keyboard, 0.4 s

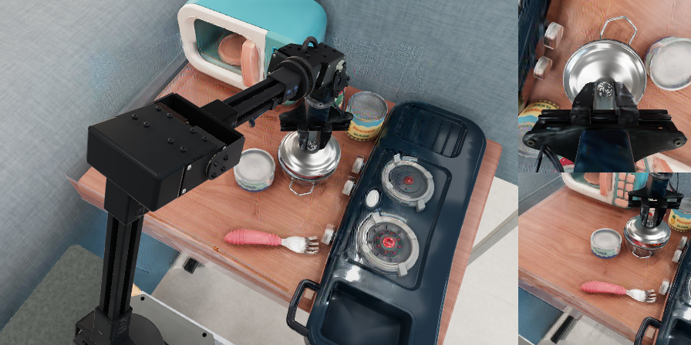R 80 536 380, 0 100 0, -100 0 -2, 17. Camera 610, 0 86 52, 100 0 0

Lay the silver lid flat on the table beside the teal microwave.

> a20 r1 w11 k1 q1 x17
